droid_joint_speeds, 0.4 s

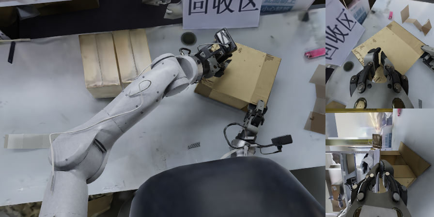R joints -105 -66 64 -109 7 -13 -65, 368 -314 112, 84 -54 0, 0 -1 -100, 2. L joints 22 -90 -18 -58 37 -16 -25, 511 -215 160, 30 -82 -50, -94 -34 0, 0. Camera 191 34 969, 22 -3 -97, -12 -99 0

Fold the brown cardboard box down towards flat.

[0.00, 0.00, 0.00, 0.00, 0.00, 0.00, 0.00, 1.00, -0.03, -0.07, 0.01, 0.11, 0.01, -0.02, 0.00, 1.00]
